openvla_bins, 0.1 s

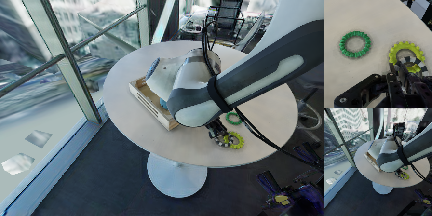R 218 81 554, 71 52 47, -7 72 -69, 14. Camera 479, 1 -69 -73

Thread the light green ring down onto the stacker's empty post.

129 127 126 128 128 128 0
